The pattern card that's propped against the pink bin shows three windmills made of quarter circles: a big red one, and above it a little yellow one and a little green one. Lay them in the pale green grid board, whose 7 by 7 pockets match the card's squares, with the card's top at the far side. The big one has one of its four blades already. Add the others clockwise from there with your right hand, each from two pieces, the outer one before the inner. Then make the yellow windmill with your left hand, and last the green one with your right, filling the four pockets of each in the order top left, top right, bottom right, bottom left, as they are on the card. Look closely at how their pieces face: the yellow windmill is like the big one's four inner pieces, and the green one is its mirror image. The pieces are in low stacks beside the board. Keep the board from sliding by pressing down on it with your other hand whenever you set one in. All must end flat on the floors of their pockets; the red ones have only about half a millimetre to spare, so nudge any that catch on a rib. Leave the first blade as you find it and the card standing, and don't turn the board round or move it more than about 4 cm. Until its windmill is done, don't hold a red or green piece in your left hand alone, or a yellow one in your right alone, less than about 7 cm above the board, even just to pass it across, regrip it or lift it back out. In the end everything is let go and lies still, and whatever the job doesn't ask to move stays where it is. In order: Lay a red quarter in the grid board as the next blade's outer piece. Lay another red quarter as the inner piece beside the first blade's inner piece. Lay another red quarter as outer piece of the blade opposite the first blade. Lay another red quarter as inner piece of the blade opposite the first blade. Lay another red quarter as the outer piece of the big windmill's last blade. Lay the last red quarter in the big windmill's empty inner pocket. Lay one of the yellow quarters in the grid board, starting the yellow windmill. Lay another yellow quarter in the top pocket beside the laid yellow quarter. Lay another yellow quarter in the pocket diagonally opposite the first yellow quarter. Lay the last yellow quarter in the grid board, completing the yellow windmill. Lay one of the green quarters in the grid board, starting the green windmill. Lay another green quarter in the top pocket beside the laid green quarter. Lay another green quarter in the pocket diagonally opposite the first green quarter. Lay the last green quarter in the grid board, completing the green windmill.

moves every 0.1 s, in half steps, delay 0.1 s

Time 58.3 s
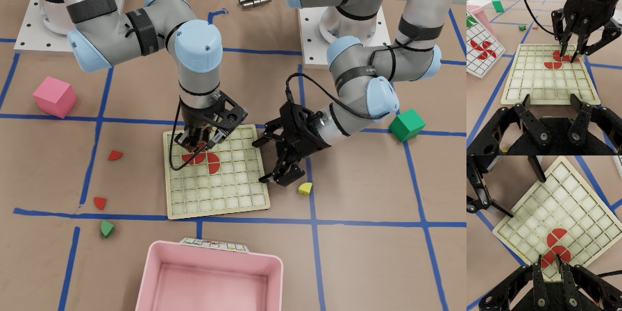C561 R496703369500600500441500419032 L526704358430571490486500599089

R510500513
R508500512
R505500506
R502500504
hold
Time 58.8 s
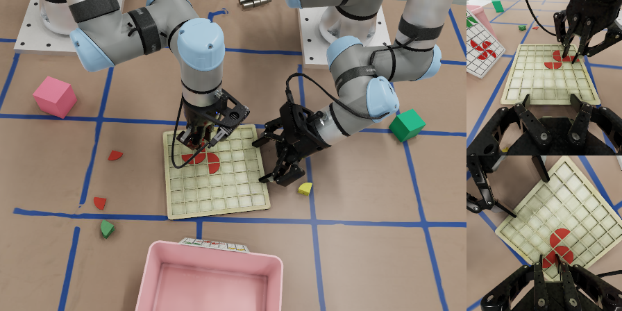C561 R497703370500600500441500419032 L526704358430571490486500599089

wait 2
R503494501500500500508
R502490499500500500508
R502476499500500500508
R502464499500500500508
R501448497
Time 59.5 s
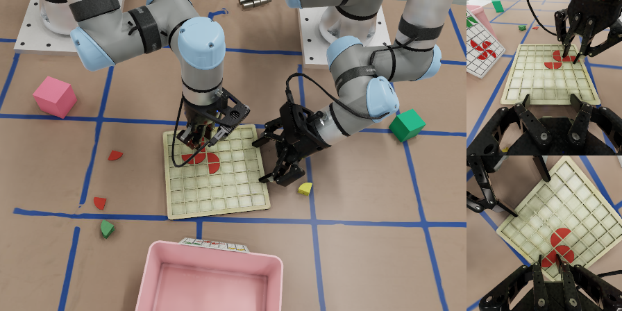C561 R497702371500600501441500419040 L526704358430571490486500599089

R501438497
R501448497
R501462497
R501476497
R501486497
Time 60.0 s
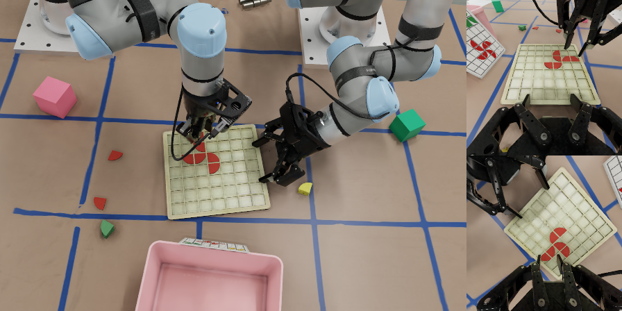C561 R497695371500600501441501419040 L526704358430571490486500599089

R499494498
hold
hold
hold
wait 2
R500504500
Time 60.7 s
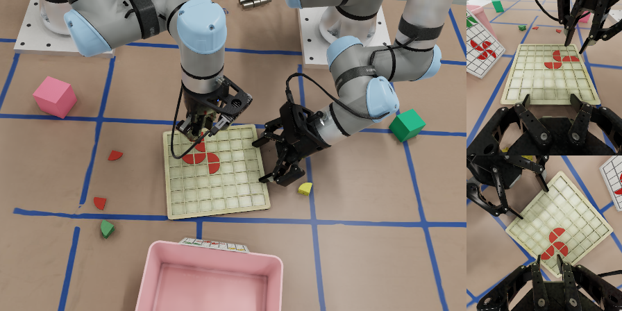C561 R497693370500600500441500419040 L526704358430571490486500599089

R499504503
R499504503
hold
hold
hold
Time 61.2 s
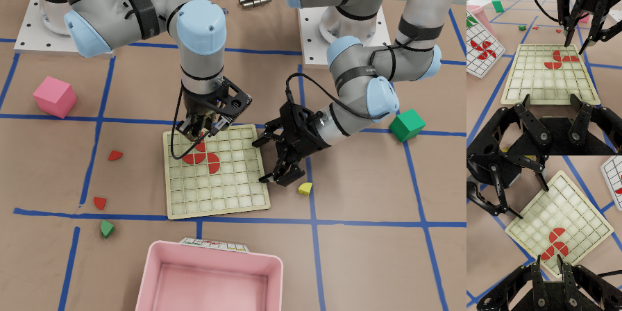C561 R497694371500600500441500419040 L526704358430571490486500599089

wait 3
R495500498500496500500
R486500493500490500500
R477502488500482500500
R467504484500476500500
R459504481500470500500
R448506477500462500500
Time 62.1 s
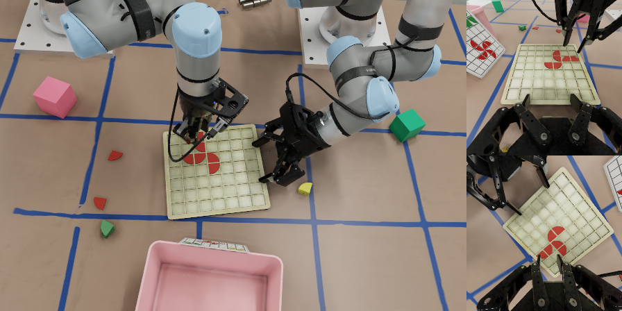C561 R494695369500600501447501415040 L526704358430571490486500599089

R441508476500456500500
R433508473500452500500
R427508474500446500500
R420510475499444498500
R416510474499440498500
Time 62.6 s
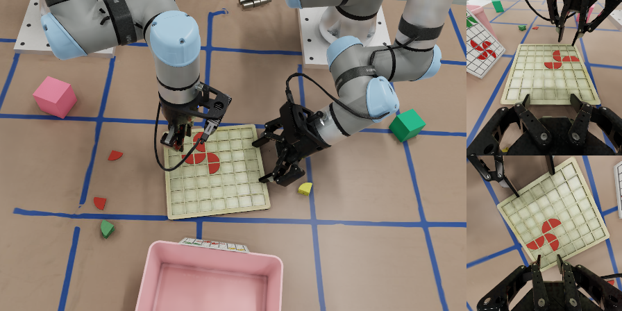C561 R484696366499600501469501405040 L526704358430571490486500599089

R412510476499438498500
R411512479497436499500
R410512481498434501500
R411512483498434501500
R412512485500434500500
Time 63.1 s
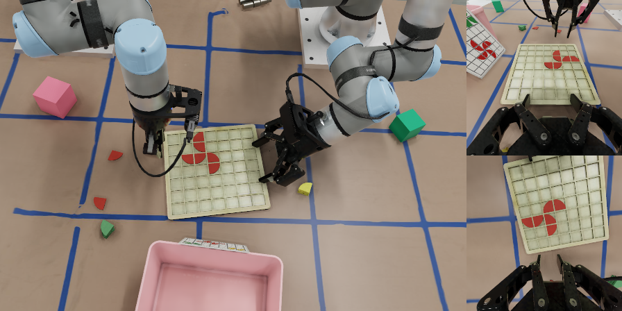C561 R471699363500600501502501400040 L526704358430571490486500599089

R413510487500436500500
R416510490499438498500
R420510493499440498500
R428508496499444498500
R433508497499448498500
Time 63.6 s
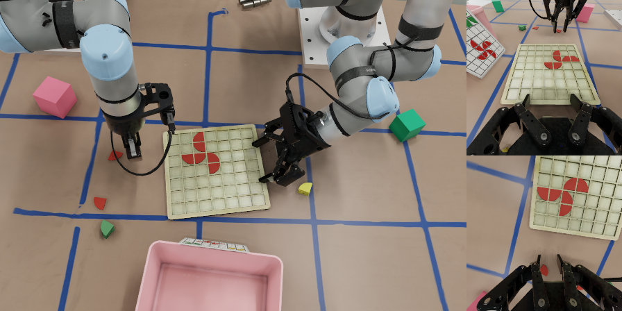C561 R458701361500600501535501406040 L526704358430571490486500599089

R440506499500454500500
R447506500498458501500
R456504500498466501500
R464502499498472501500
R473502499500480500500
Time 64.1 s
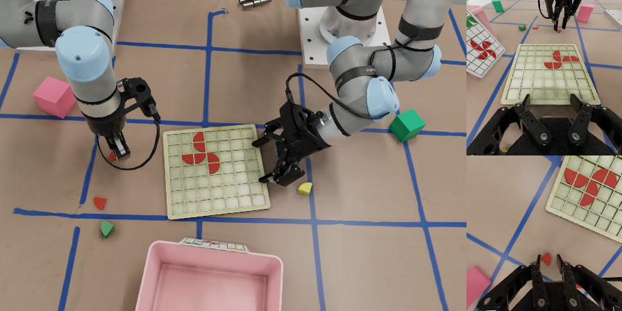C561 R450702361500600501554501416040 L526704358430571490486500599089

R482500499499488498500
R490500498499492498500
R496498500
hold
hold
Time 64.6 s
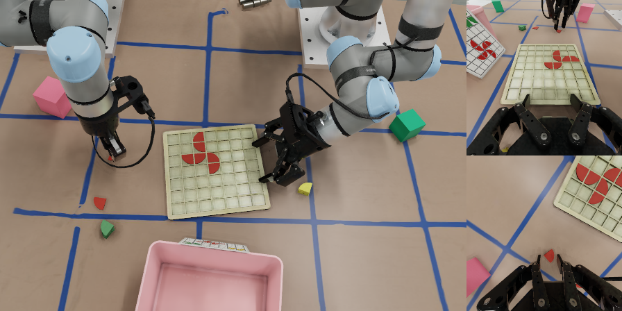C561 R448702362500600501559501419040 L526704358430571490486500599089

hold
hold
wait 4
R500506500501506502500
R502516499501516502500
R503520501501522502500
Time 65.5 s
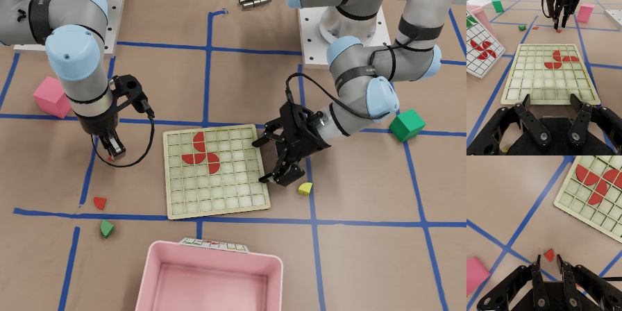C561 R448702361500600500558500419040 L526704358430571490486500599089

R503520501500518500500
R503514501500514500500
R501510502500508500500
R501506502
R501504502
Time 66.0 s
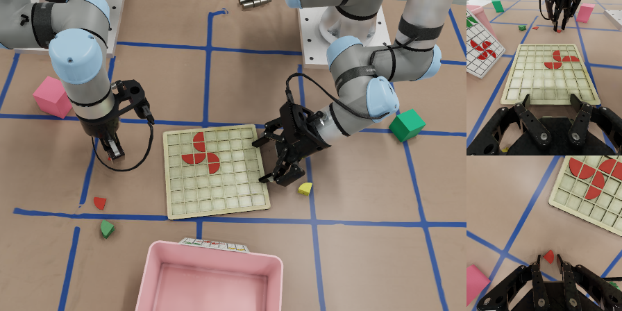C561 R448704361500600500551500414040 L526704358430571490486500599089

R501504502
hold
hold
hold
hold
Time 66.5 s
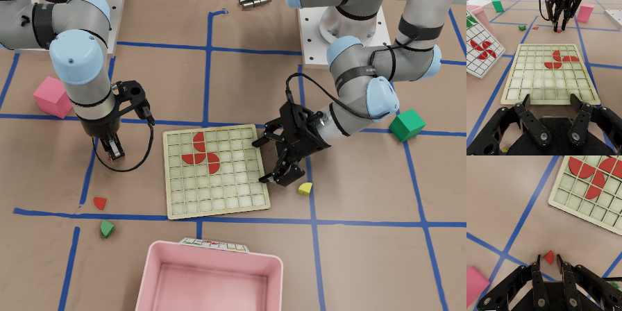C561 R448704361500600500551500414040 L526704358430571490486500599089

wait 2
R500498500500500500461
R500498500500500500461
R500498500500500500461
hold
R500498500500500500469
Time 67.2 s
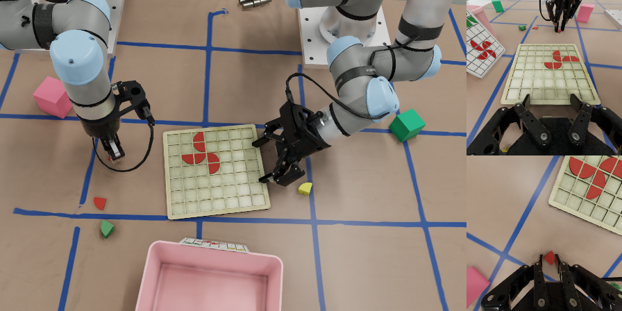C561 R448704362500600501551501414025 L526704358430571490486500599089

R499498498500500500476
R499494498500500500476
R499490498500500500476
R499476498
R499466498
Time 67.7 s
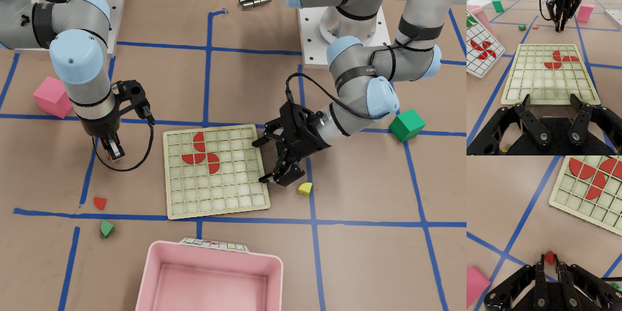C561 R448704362500600501551501414025 L526704358430571490486500599089

R499452498
R499442498
R499452498
R499466498
R500480500
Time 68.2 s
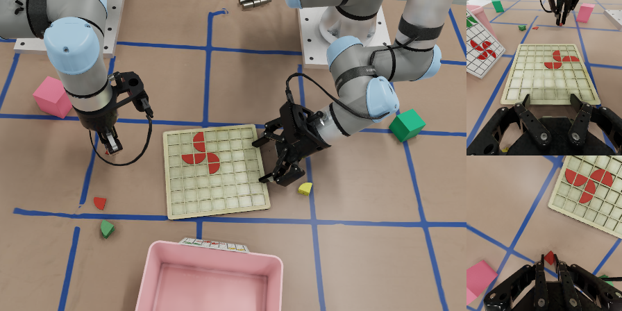C561 R448697362500600501551501414025 L526704358430571490486500599089

R500490500
R502496499
R501500497
R502502499
hold
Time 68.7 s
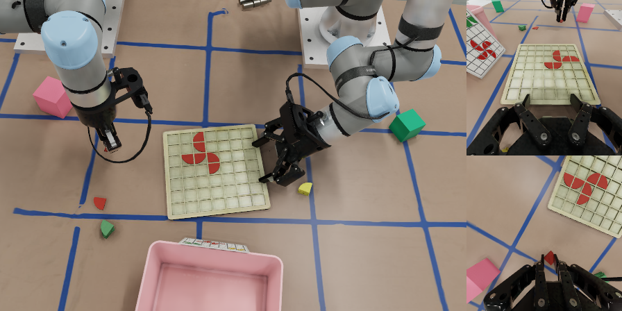C561 R449695361500600500551501414025 L526704358430571490486500599089

hold
hold
R500504500
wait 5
R501500502500496500490
R508500499500488500490
R521500497500476500490
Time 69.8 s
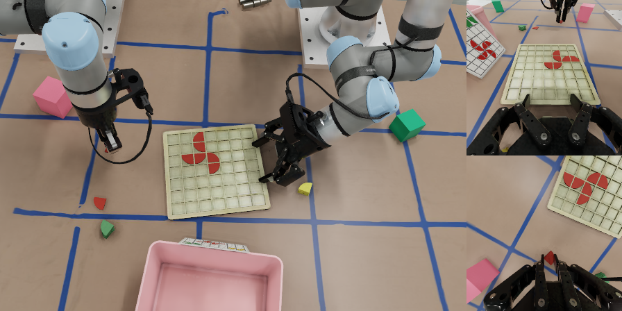C561 R449695361500600501552501414025 L526704358430571490486500599089

R537500494500462500490
R553502491500446500490
R570502490500432500490
R585504490500418500490
R600506492500406500490
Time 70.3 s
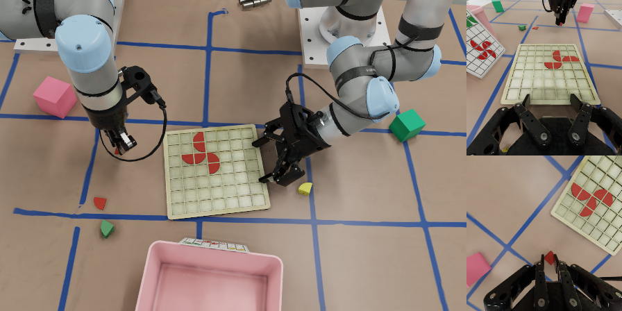C561 R456696361500600501572501430025 L526704358430571490486500599089

R609506494500396500490
R620508498500388500490
R627510504500382500490
R634512509499378498490
R639512516499376498490
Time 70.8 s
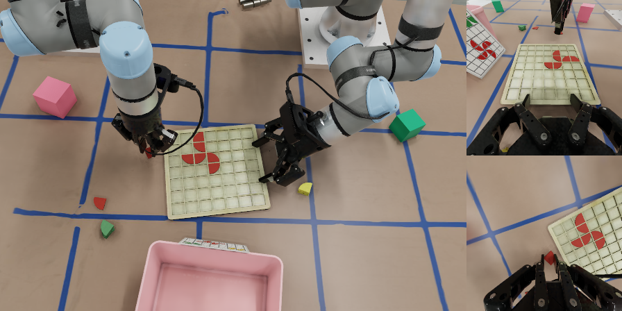C561 R473697361499600501598501480025 L526704358430571490486500599089

R639514520499376498490
R637514526500380500490
R632516530500384500490
R625516533500390500490
R617514535500400500490
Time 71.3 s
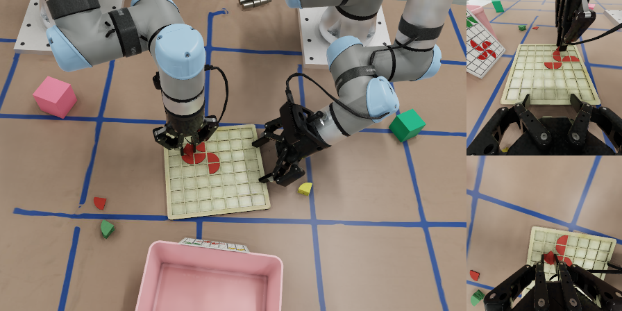C561 R493700364500600500591500542025 L526704358430571490486500599089

R603514534500410500490
R589512532500424500490
R571510527500438500490
R553506520500454500490
R534504513500472500490
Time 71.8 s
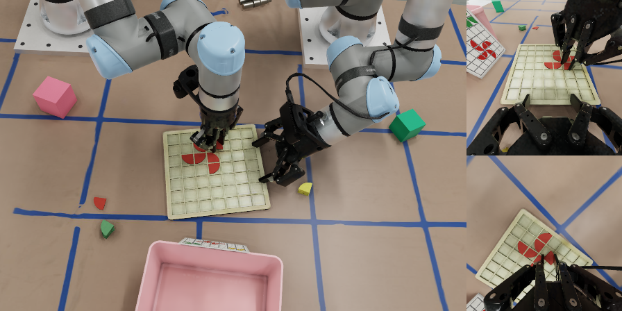C561 R507702369500600500565500576025 L526704358430571490486500599089

R520502506500484500490
R511500504500492500490
R506500499
hold
hold
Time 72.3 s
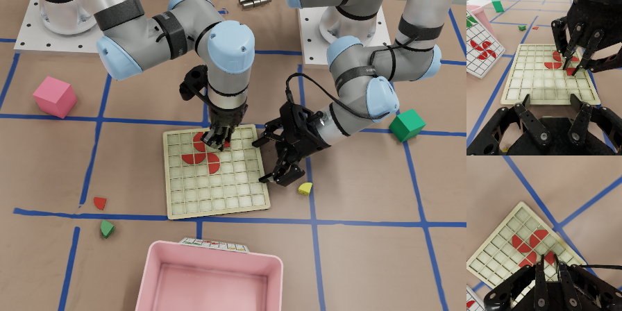C561 R509702370500600501560500580025 L526704358430571490486500599089

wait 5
R500504500
R500508500
R500508500
R500508500
R500506500
hold
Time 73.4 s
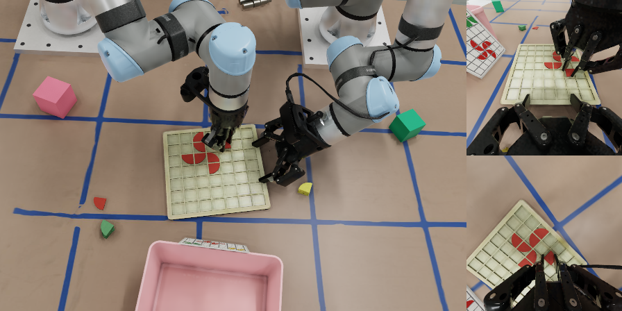C561 R510703370500600500560500580025 L526704358430571490486500599089

R501502502500502500514
R499502503500502500507
R499500503500502500507
R498500501500500500507
R495500494500500500507
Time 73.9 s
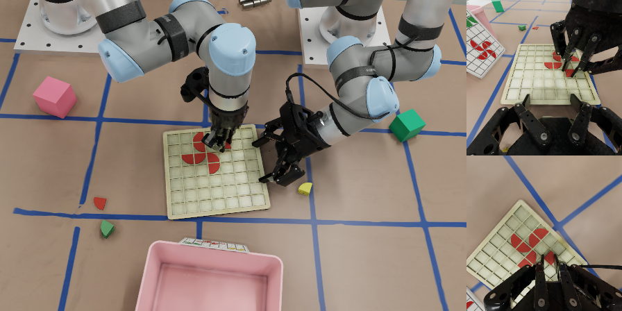C561 R510703370500600500560500580036 L526704358430571490486500599089

R490500487
R492500486
R492500488
R496500491
R498500495
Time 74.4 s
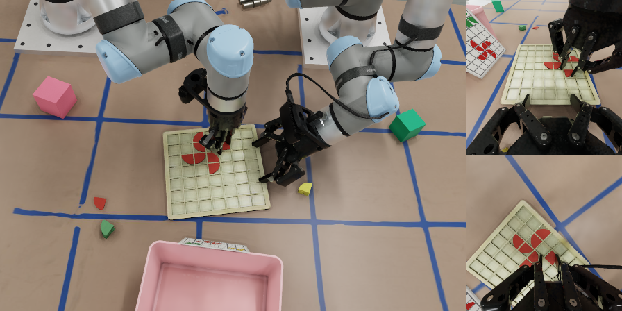C561 R509703369500600501560500580032 L526704358430571490486500599089

R498500496
R500498496
hold
R501494497497500499508
R502488499498500501508
R500476500500500500508
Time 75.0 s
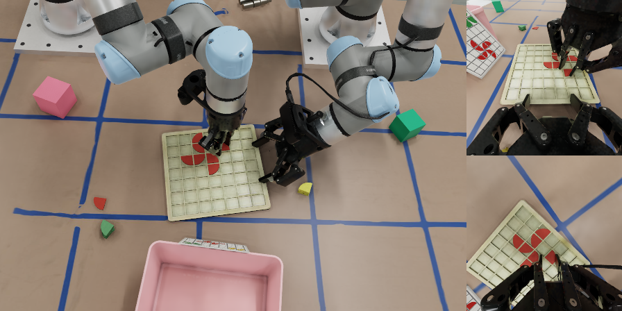C561 R508703368500600500560500580032 L526704358430571490486500599089

R501464502500500500508
R501448502
R502438504
R502448504
R502462504
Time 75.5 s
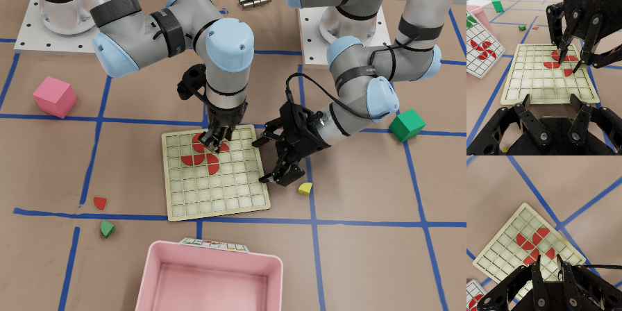C561 R508697368499600500560500580040 L526704358430571490486500599089

R502476504
R502486504
R501494502
hold
hold
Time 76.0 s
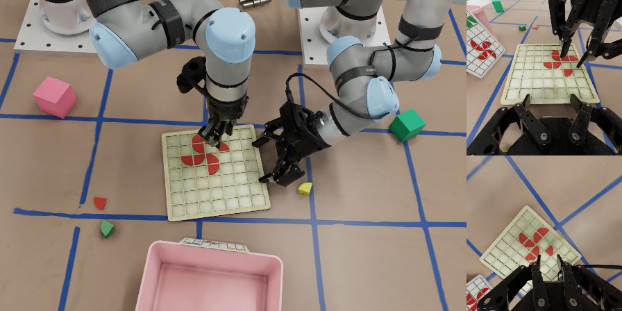C561 R508694368500600500560500580040 L526704358430571490486500599089

hold
hold
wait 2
R499504503
R499504503
hold
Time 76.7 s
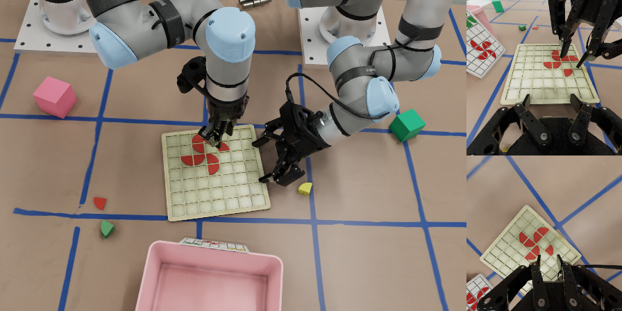C561 R508694368500600500560500580040 L526704358430571490486500599089

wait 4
R484502485
R446508448500504500500
R385516401500508500500
R315526353500514500500
R336522375500512500500
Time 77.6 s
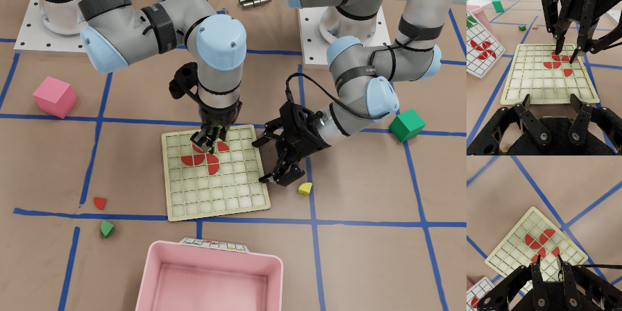C561 R500695361499600500562500579040 L526704358430571490486500599089

R289526361499514498500
R255530361499516498500
R299524391499512498500
R278526399498514501500
R288524416498512501500
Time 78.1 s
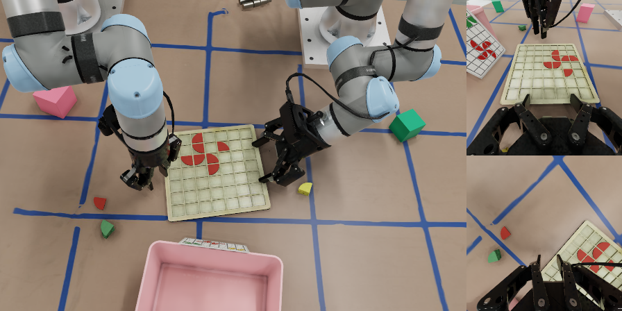C561 R468699341500600500568500574040 L526704358430571490486500599089

R316520434498512501500
R366514456500508500500
R416508474
R455504488
R477502493
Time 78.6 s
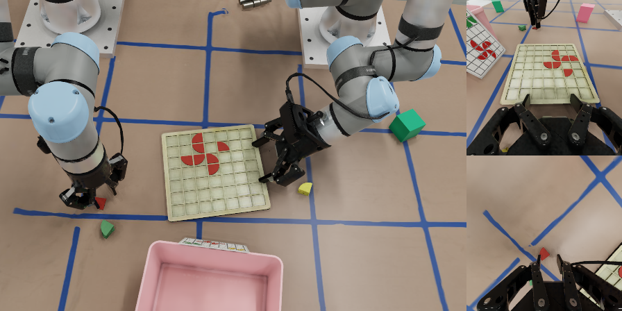C561 R447702333500600500571500570040 L526704358430571490486500599089

R489500496
R495500498
hold
hold
R504500500
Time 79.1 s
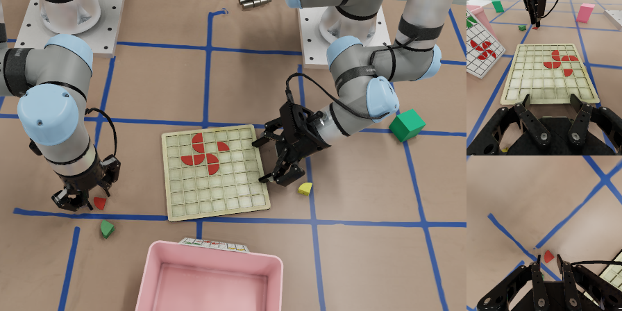C561 R445702333500600500571500570040 L526704358430571490486500599089

R504500500
R504500500
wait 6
R499504498500506500500
R501514497500518500500
R502518499500524500500
R502516499500522500500
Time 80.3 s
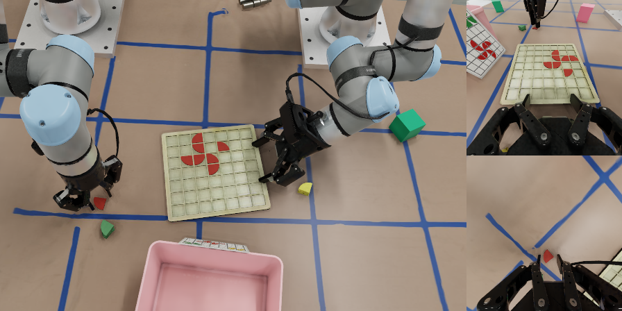C561 R446703332500600500574500567040 L526704358430571490486500599089

R502512499500516500500
R501508502500510500500
R501506502
R502504504
R502502504
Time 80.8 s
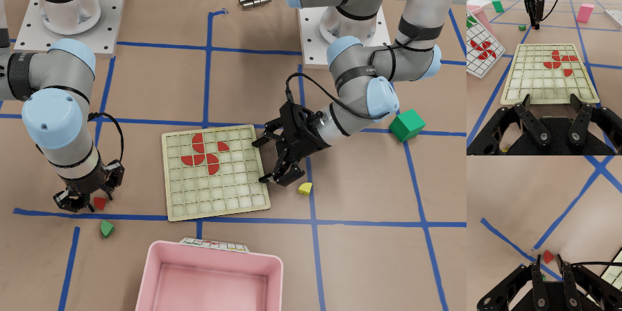C561 R446704332500600500578500562040 L526704358430571490486500599089

hold
hold
hold
hold
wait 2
R499498498500498500461
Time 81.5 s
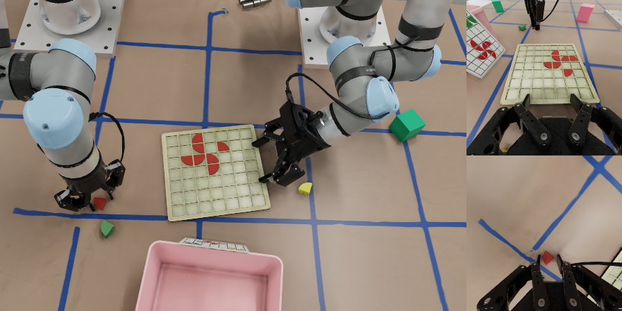C561 R446704333500600500579500562040 L526704358430571490486500599089

R499498498500498500461
R499498498500500500461
hold
R499498498500500500469
R499500498498500501476
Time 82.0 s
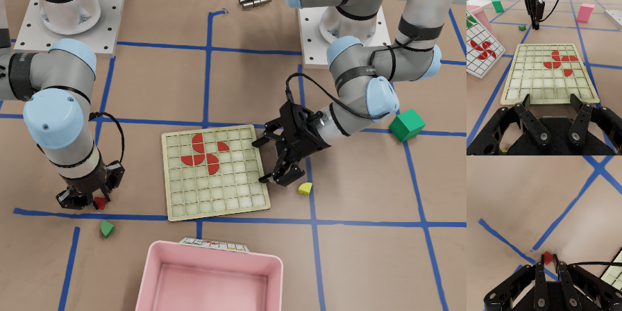C561 R446704333500600500578500562025 L526704358430571490486500599089

R499494498500500500476
R499490498500500500476
R500478500
R500466500
R500452500
R500440500
R500452500
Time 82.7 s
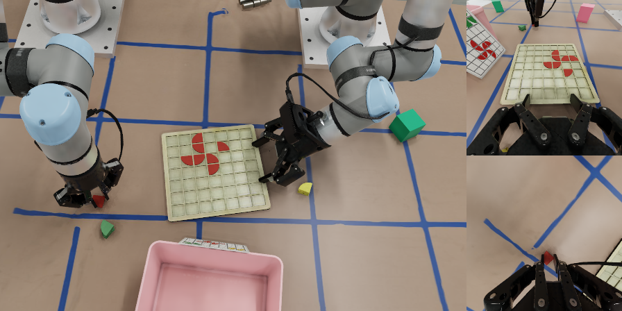C561 R446700332500600500578500562025 L526704358430571490486500599089

R500464500
R500480500
R500490500
R501496502
hold
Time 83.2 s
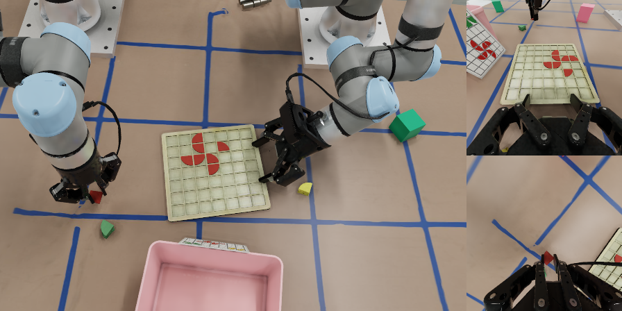C561 R446695332500600500578500562025 L526704358430571490486500599089

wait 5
R508502503500504500490
R518502505500510500490
R528504509498518501490
R542504514498526501490
R555506519500532500490
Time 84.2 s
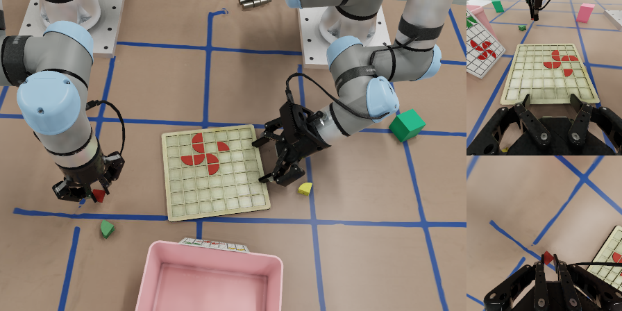C561 R448695333500600500581500558025 L526704358430571490486500599089

R565508523500538500490
R577510529500544500490
R584512534500550500490
R591514540500554500490
R598514546500558500490
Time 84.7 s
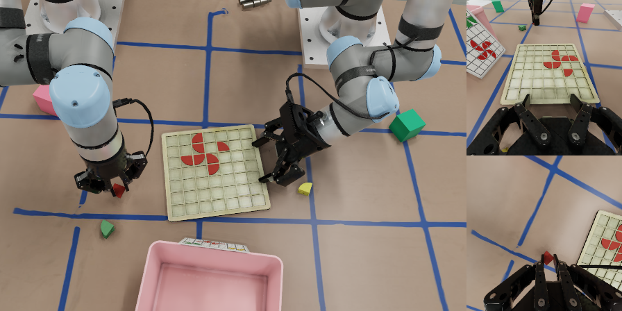C561 R459696337500600500592500539025 L526704358430571490486500599089

R602514550500562500490
R604516556500564500490
R606516559500566500490
R605516562500568500490
R602516566500568500490
